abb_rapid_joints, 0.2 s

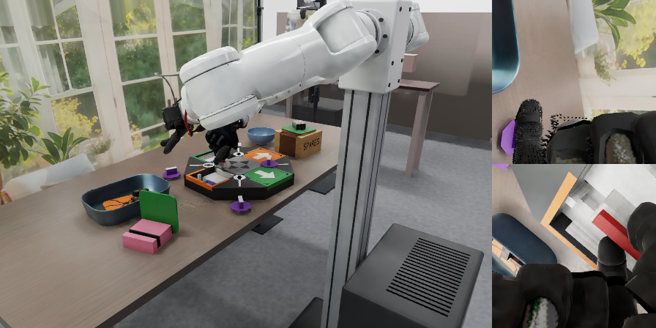R joints -27 -69 -3 -68 -80 -33 -18, 453 69 83, 1 0 -100, -10 -99 0, 13, tips -2 -143 191, 6 -149 181, 0 -131 118, 8 -123 102, 20 -127 101. L joints 40 -17 -16 -117 98 -11 -25, 485 286 202, 38 61 -69, 81 -58 -6, 59, tips -50 124 192, -31 192 192, -19 132 96, -3 134 89, 8 132 78. Camera -325 938 550, 56 -73 -38, -79 -61 0
T_ROB_R: MoveAbsJ [-26.9,-69.3,-3.0,-67.8,-79.8,-32.5,-18.1], vmax, fine, tool0;
T_ROB_R: g_MoveTo 12.7;
T_ROB_R: Set_thumb [-1.9,-142.8,190.7];
T_ROB_R: Set_index [6.3,-148.8,181.3];
T_ROB_R: Set_middle [0.3,-131.3,118.4];
T_ROB_R: Set_ring [8.3,-123.1,102.3];
T_ROB_R: Set_little [20.1,-126.9,100.8];
T_ROB_L: MoveAbsJ [40.0,-17.0,-16.1,-117.5,97.5,-10.9,-25.3], vmax, fine, tool0;
T_ROB_L: g_MoveTo 59.4;
T_ROB_L: Set_thumb [-50.4,124.1,192.3];
T_ROB_L: Set_index [-30.9,192.0,191.5];
T_ROB_L: Set_middle [-18.5,132.3,96.2];
T_ROB_L: Set_ring [-3.4,133.8,88.8];
T_ROB_L: Set_little [8.5,132.0,77.6];

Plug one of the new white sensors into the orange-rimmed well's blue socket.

T_ROB_R: MoveAbsJ [-27.8,-74.6,-3.3,-62.6,-79.6,-32.5,-17.8], vmax, fine, tool0;
T_ROB_R: g_MoveTo 0.0;
T_ROB_R: Set_thumb [-2.0,-142.7,190.8];
T_ROB_R: Set_index [6.3,-148.9,181.4];
T_ROB_R: Set_ring [8.4,-123.1,102.4];
T_ROB_R: Set_little [20.2,-126.9,100.9];
T_ROB_L: g_MoveTo 61.7;
T_ROB_L: Set_thumb [-50.0,124.3,192.3];
T_ROB_L: Set_index [-30.6,191.7,191.5];
T_ROB_L: Set_middle [-18.6,132.3,96.1];
